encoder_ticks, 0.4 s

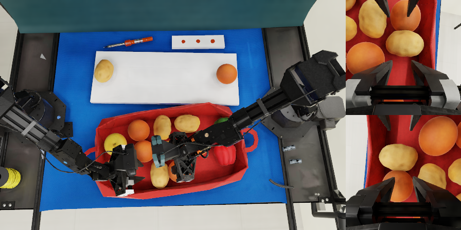R joints 24 13 16 0 33 17, -194 -27 91, -18 42 -89, 98 14 -13, 34. L joints -39 10 31 60 28 -98, -216 71 83, -1 -67 -74, -98 -14 13, 35. Camera -300 -30 977, 30 -1 -95, -2 -100 0
2315,2201,2232,2053,2424,2238,34,1603,2159,2398,2727,2366,928,35

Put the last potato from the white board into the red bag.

2222,2174,2158,2067,2505,2168,34,1685,1958,2503,2519,2355,1240,34
